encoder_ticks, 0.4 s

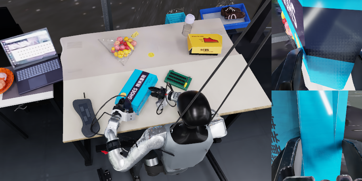R joints -44 -23 46 -13 -48 4 31, 314 103 88, 52 82 -25, 13 21 97, 40. L joints 26 52 37 -18 26 -34 -32, 259 264 81, 87 -30 -39, -36 17 -92, 43. Camera -326 255 1088, 55 -6 -84, -11 -99 0
1549,1789,2575,1896,1497,2095,2403,40,2348,2645,2468,1848,2347,1666,1686,43

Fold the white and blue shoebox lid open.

1516,1709,2560,1953,1614,1900,2347,29,2502,2536,2536,1694,2299,1644,1656,26
